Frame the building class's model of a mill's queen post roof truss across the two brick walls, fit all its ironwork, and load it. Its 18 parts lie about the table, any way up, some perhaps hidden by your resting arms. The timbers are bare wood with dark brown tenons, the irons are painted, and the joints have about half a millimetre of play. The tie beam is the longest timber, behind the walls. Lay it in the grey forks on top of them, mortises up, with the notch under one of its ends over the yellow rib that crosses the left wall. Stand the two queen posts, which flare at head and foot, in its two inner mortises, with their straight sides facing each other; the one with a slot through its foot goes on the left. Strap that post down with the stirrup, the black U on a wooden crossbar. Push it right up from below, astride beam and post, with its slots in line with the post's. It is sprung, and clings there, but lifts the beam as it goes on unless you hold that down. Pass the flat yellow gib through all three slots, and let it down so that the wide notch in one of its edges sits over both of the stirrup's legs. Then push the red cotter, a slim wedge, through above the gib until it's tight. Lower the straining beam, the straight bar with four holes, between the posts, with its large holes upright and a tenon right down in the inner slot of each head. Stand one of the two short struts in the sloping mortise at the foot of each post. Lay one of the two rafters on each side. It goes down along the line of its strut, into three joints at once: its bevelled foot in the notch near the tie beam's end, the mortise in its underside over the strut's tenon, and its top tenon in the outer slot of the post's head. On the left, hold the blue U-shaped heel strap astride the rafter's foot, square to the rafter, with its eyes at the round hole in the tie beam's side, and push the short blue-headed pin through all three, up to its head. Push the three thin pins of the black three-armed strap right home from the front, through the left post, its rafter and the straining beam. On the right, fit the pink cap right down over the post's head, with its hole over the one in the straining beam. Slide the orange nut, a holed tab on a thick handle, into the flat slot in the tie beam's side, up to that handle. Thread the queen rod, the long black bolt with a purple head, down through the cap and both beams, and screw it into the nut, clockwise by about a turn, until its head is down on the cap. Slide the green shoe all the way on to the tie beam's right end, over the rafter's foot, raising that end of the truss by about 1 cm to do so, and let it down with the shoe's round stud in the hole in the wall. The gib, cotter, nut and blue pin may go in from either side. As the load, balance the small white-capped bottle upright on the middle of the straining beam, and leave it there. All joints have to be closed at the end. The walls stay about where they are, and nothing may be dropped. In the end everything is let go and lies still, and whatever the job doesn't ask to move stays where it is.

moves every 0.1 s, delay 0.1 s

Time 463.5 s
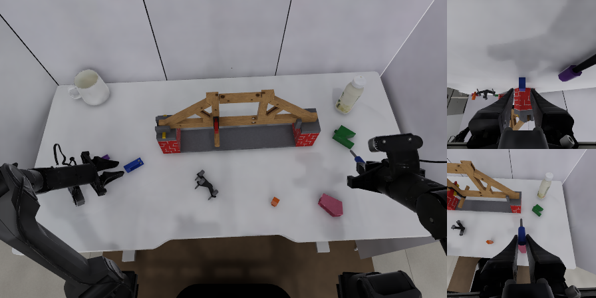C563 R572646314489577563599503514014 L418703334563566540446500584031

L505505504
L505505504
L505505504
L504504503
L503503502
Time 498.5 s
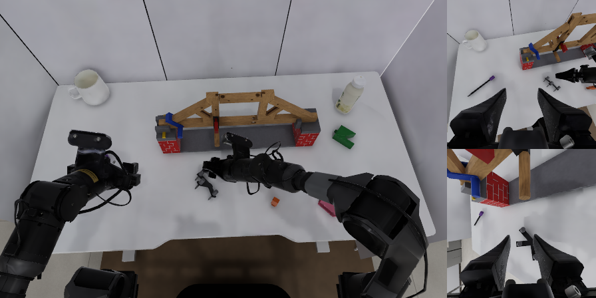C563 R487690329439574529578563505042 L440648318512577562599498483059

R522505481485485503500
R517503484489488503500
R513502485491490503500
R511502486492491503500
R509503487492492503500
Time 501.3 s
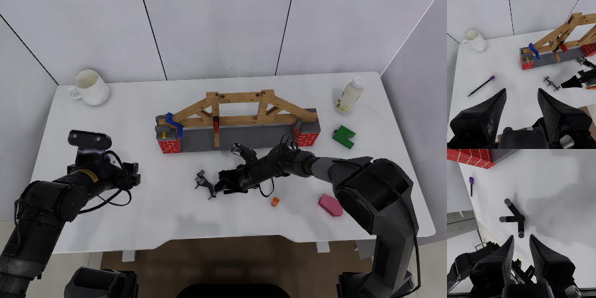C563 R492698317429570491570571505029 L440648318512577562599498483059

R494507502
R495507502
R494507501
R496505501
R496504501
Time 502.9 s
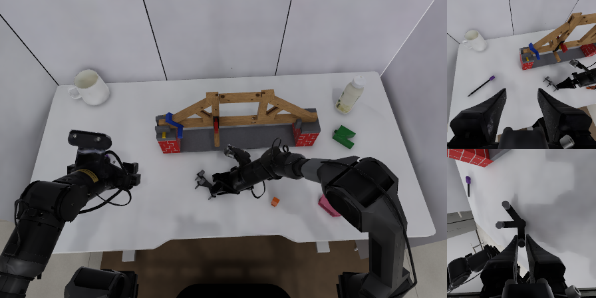C563 R488702317429570492570571506013 L440648318512577562599498483059

R501500499499500500490
R501500499499500500490
R501500499499500500490
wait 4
R500494498
R500487498
R500477501507498499490
R499469504515495498490
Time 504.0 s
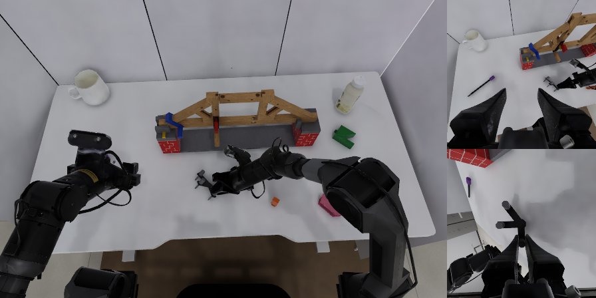C563 R488700317430571492570571505012 L440648318512577562599498483059

R499473506521494496490
R500481507523493495490
R501488509524493495490
R501491510524493495490
R501491511525493495490
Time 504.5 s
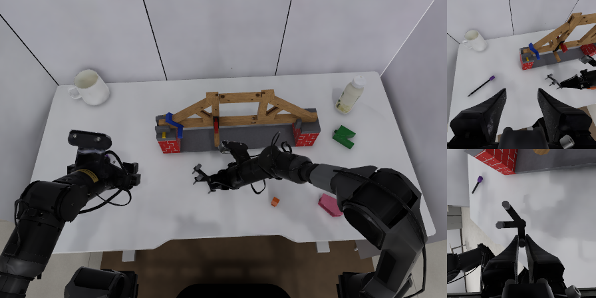C563 R488692319433575504572563529012 L440648318512577562599498483059

R501490511526493495490
R501489512526492494490
R501489512526492494490
R502488512526493493490
R503488512526493493490
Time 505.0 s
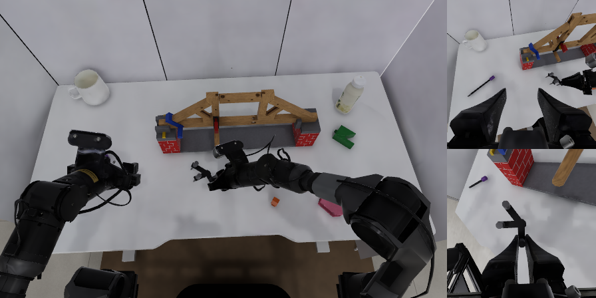C563 R488690321438576520572544554012 L440648318512577562599498483059

R503486512525493493490
R504486512525493492490
R504485511525493492490
R504484511526493492490
R504482511525493491490
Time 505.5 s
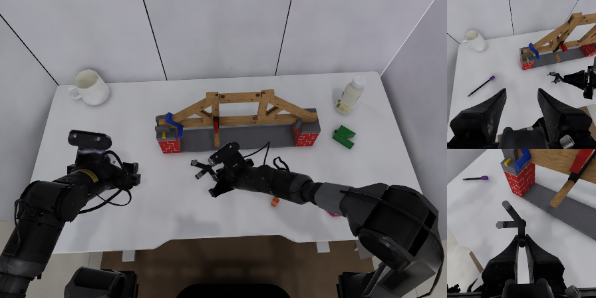C563 R489687324443574537568518571012 L440648318512577562599498483059

R505481512525493491490
R505480512525494490490
R506480512524496490490
R507480511524496489490
R509480511524496489490
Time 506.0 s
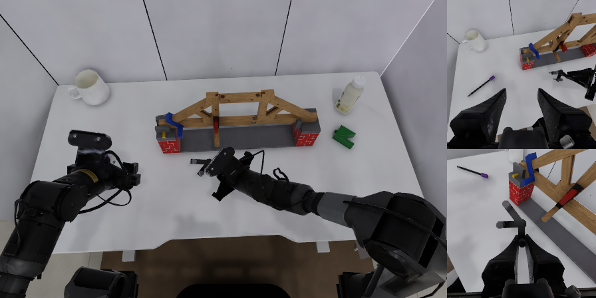C563 R491682327448567552560485579012 L440648318512577562599498483059

R509479510523497489490
R509477510524497489490
R508476510524496488490
R509475510524497489490
R509474510524497488490
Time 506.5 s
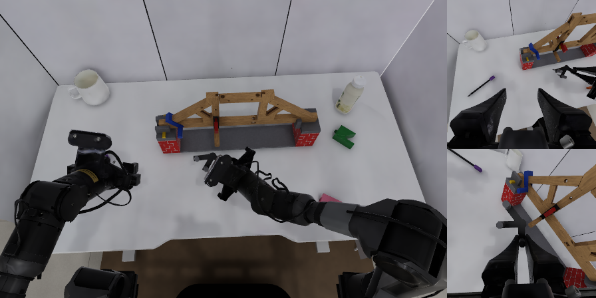C563 R494677329454558567550455574012 L440648318512577562599498483059

R509473510524497488490
R508473510524497488490
R508472510524498487490
R507472510524498487490
R507471510525499488490
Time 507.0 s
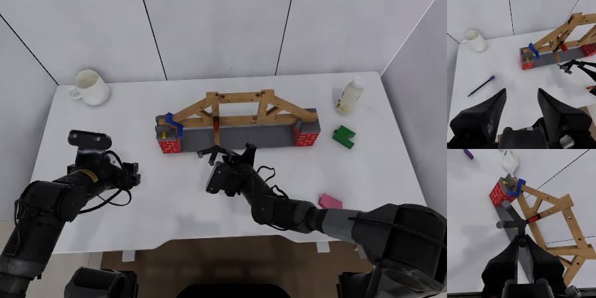C563 R497670332459546579535428560012 L440648318512577562599498483059

R507470510525499488490
R506470510525499488490
R504472512524499488490
R502474514524498488490
R500476516525498489490
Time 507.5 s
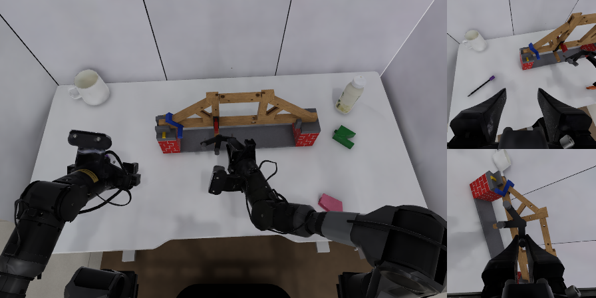C563 R499661336463528589518409536012 L440648318512577562599498483059

R498477518525498489490
R498478519523498492490
R497479518519498494490
R496480517516498496490
R497483511511499498490
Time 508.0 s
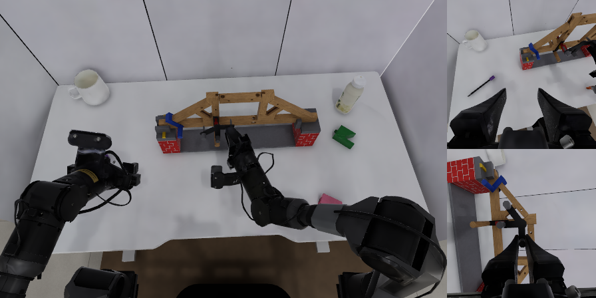C563 R499657343461510591503401512012 L440648318512577562599498483059

R499486510508500500490
R499487510507501501490
R499487512507501501490
R499487512506501501490
R500488512506500501490
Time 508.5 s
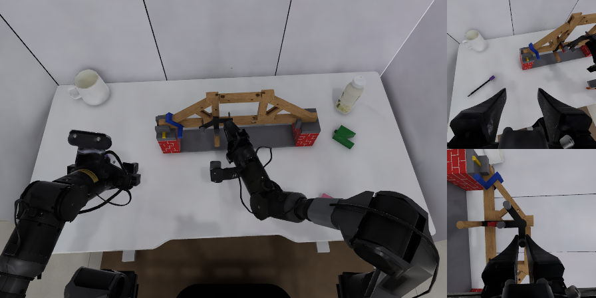C563 R498655346460506591500400507012 L440648318512577562599498483059

R500489510506500501490
R499490507505500501490
R499490504504500502490
R500490503503501502490
R500490503503501502490
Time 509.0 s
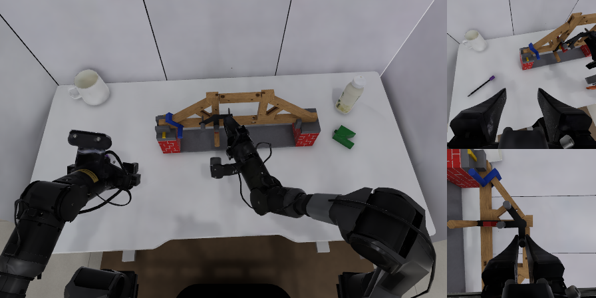C563 R498655349459505591499400504012 L440648318512577562599498483059

R500490503503501502490
R500492503503501502490
R501494502
R501496501
hold
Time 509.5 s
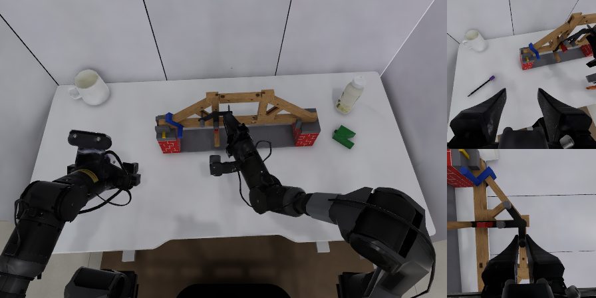C563 R498652349460502592501400502012 L440648318512577562599498483059

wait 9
R500500503
R499499506501500501490
R499500505
R500500503
hold
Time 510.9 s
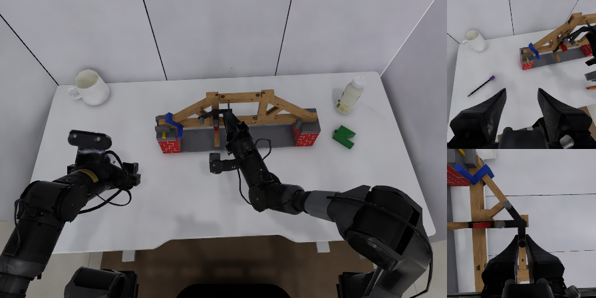C563 R497652351460500592501400501012 L440648318512577562599498483059

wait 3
R500500501
R500500503
R500500504
R500501504
R500501504
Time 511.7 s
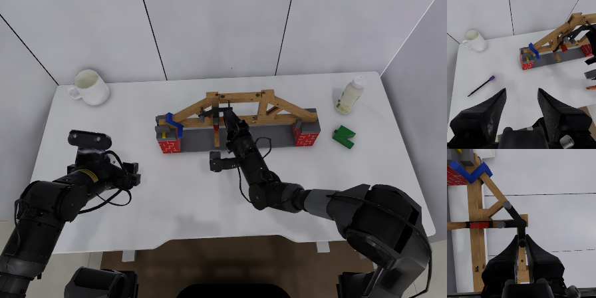C563 R498652352460499592502400500012 L440648318512577562599498483059

R500502504
R500501504
R499501506
R498501508
R498501509
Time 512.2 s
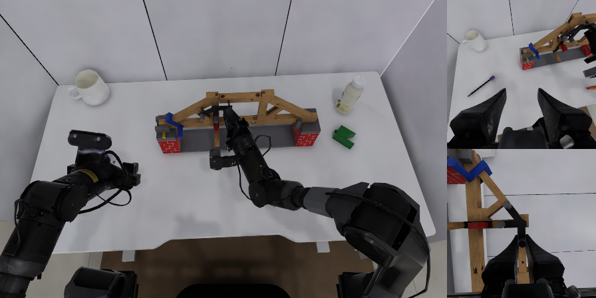C563 R498652354460499592502400500012 L440648318512577562599498483059

R499501509
R499501508
R499500508
R499500508
R499501507
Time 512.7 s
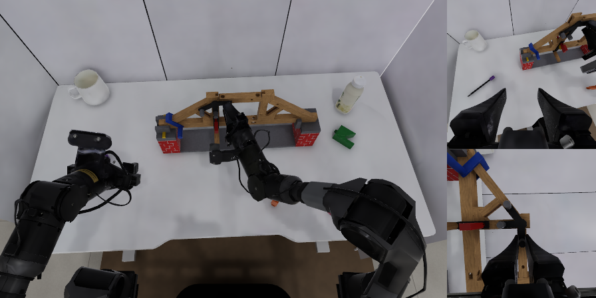C563 R497652357461499592502400500012 L440648318512577562599498483059

R501500506
R503499506500501500490
R503499505
R503499505
R503499505
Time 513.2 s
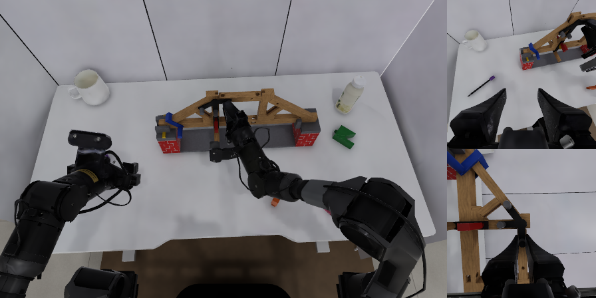C563 R497652358460500592501400500012 L440648318512577562599498483059

R503499504
R500500500500500500490
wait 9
R500499501
R501499502498500500490
R500498502
R500499503497500499490
R500500500500500500490
R500500500
R501500499
R501499498
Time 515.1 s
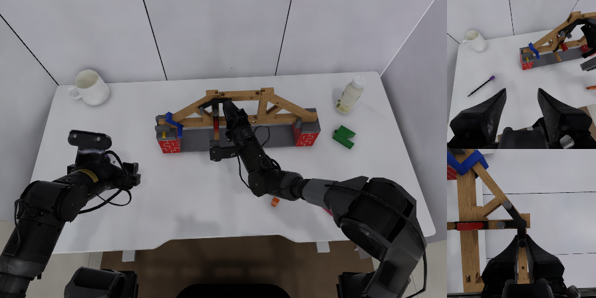C563 R497652359460501592501400501011 L440648318512577562599498483059

R502500497
R502500497
R502499496
R502499497
R502499497
R502499497
R502499497
R502500498
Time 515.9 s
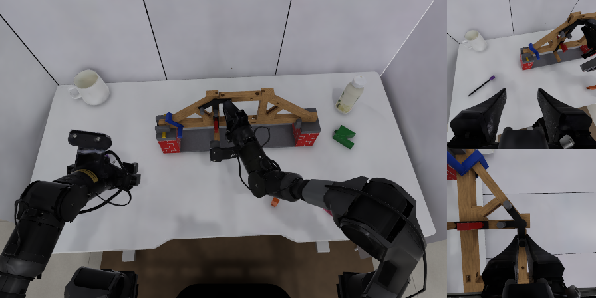C563 R497652358460500592501400501012 L440648318512577562599498483059

R501500498
R501500499
R501499499
hold
hold
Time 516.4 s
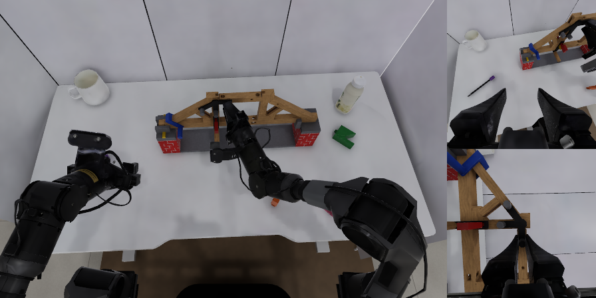C563 R497652358460500592501400501012 L440648318512577562599498483059

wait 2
R501500498500500500514
R500501496500500499513
R500501497500500499510
R498503498
R498504495
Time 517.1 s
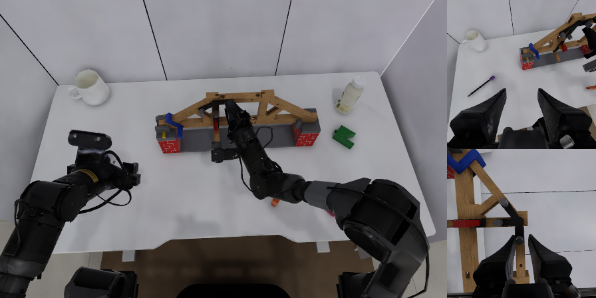C563 R499651357461499592502400500024 L440648318512577562599498483059

R499505493
R500505492
R497505493
R496504495
R495504496
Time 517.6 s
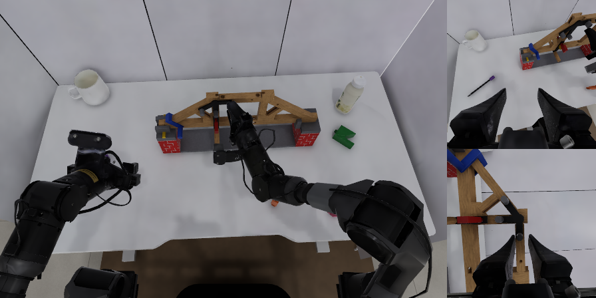C563 R500651356461499592502400500024 L440648318512577562599498483059

R495504497
R495505497
R495505497
R496504498
R497504499
R498504499
R498504499
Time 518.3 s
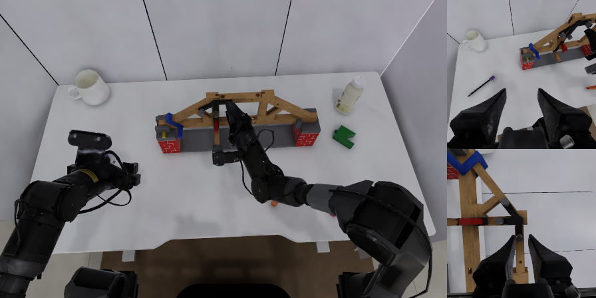C563 R499651355461499592501400500024 L440648318512577562599498483059

R499504500
R499503500
R500503500
R500502500
hold
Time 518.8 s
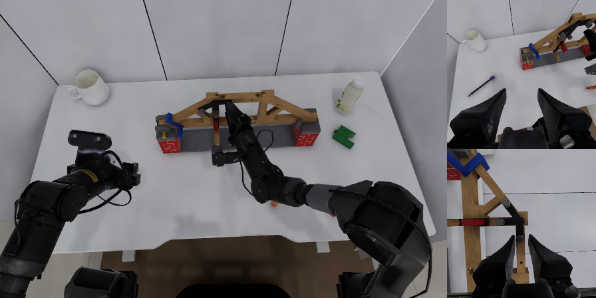C563 R499651355460500592501400500024 L440648318512577562599498483059

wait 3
R502500495
R505501491
R506499487
R508494485
R512495477498497499500
R516499469495494495500
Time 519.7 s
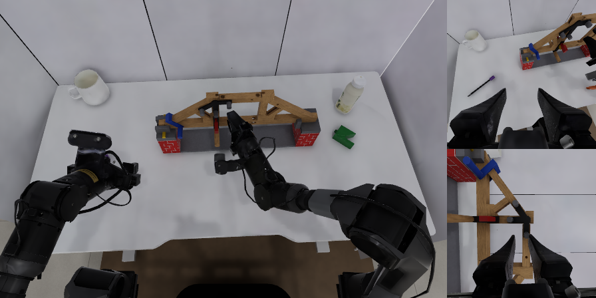C563 R501655350459504591498400503024 L440648318512577562599498483059

R512499477495495496500
R509503480494492493540
R509507482492490490540
R512512479490488486540
R516515480490488484540
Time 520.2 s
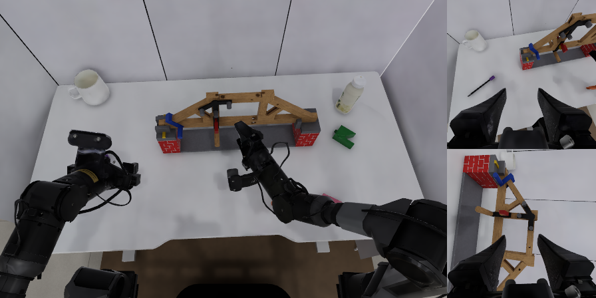C563 R506658340452518586487402514066 L440648318512577562599498483059

R519517479490488483528
R521518478490489483510
R524519477490490482500
R527519477490491482500
R530520477490491481500
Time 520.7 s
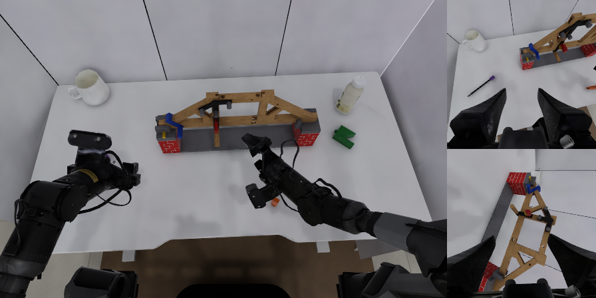C563 R515666330447544573462411526100 L440648318512577562599499483059

R531520476491492481500
R522513483494494487500
R523513483494495487500
R527514482494495486500
R523512485495496487500
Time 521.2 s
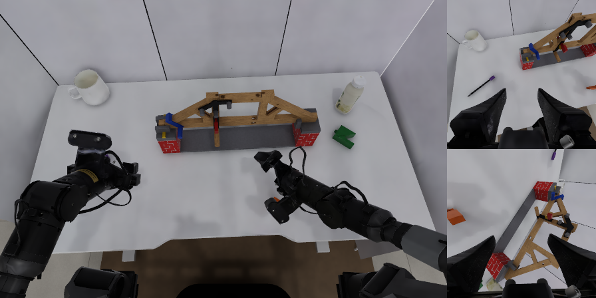C563 R526673321452564560442425533100 L440648318512577562599499483059

R526514483494497486500
R529514482494497485500
R527512484494499487500
R530513484494500486500
R534514482493500485500
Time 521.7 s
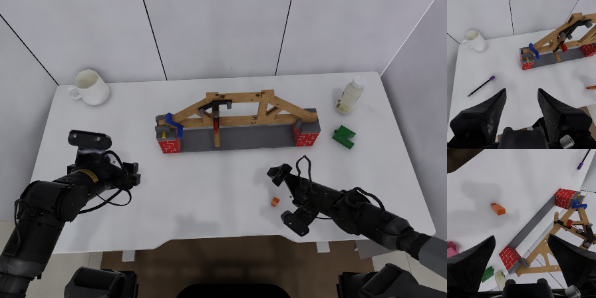C563 R536679314462577551427441535100 L440648318512577562599499483059

R530512485494500487500
R532512484493500486500
R535512483493499484500
R530509485495499486500
R532510485494500484500
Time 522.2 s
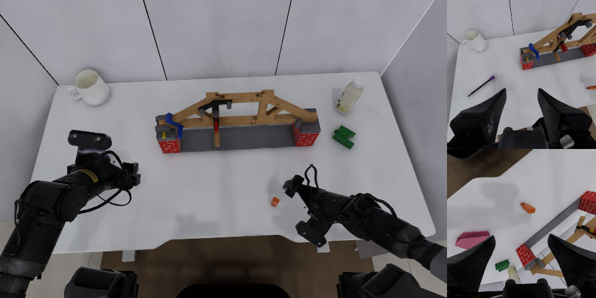C563 R549685306478588542418460541100 L440648318512577562599499483059

R536510485493501482500
R528507489495501487500
R530507490495502485500
R532507492496503484500
R528506495497503486500
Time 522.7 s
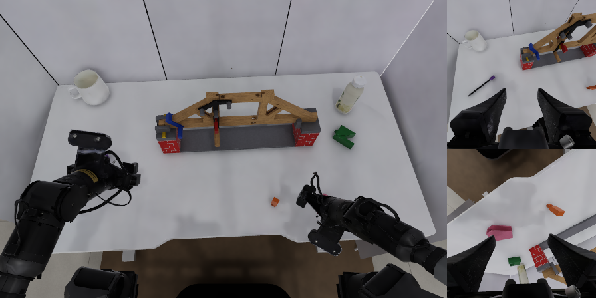C563 R560688301496594534412481543100 L440648318512577562599499483059

R525508497498503487500
R522510500498503489500
R521510501499503490500
R518509501499502492500
R513506501499502494500
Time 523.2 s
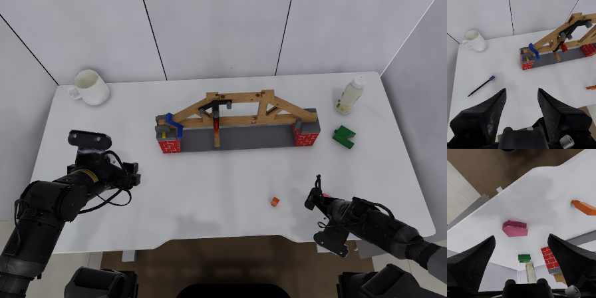C563 R569691300512594531412495547100 L440648318512577562599499483059

R509506501499501496500
R507507502
R507509502
R506509502
R505509503500500498500
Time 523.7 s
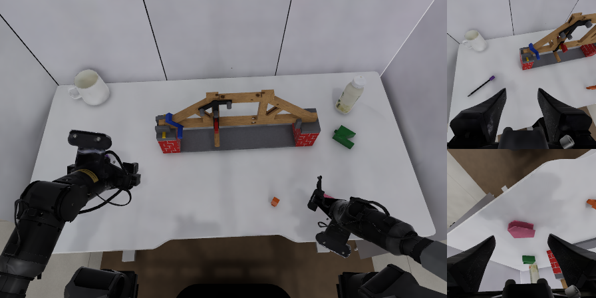C563 R572694300516594530412500548100 L440648318512577562599499483059

R504507503
R503504502
R503502502
R502501501
R502501501
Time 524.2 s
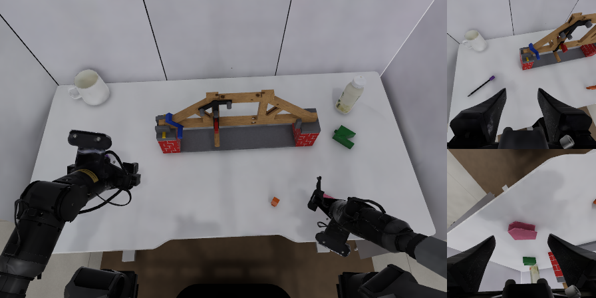C563 R573696300517594529412501548100 L440648318512577562599499483059

R502501501
R502501501
hold
hold
hold
